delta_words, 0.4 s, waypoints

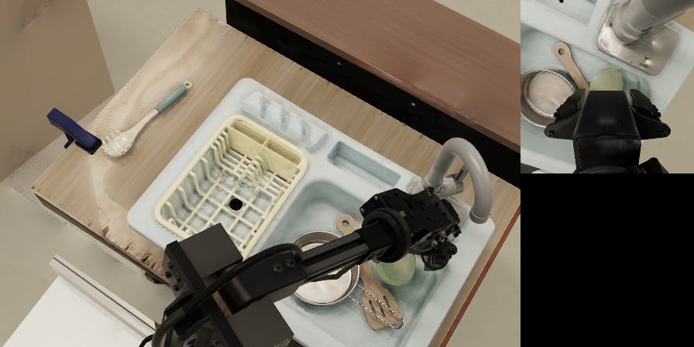R 174 772 257, 2 100 8, 99 -1 -16, 55. Camera 868, 0 90 43, 100 0 0

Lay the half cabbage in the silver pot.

R down 39 near 1 tipaway 0 open 1
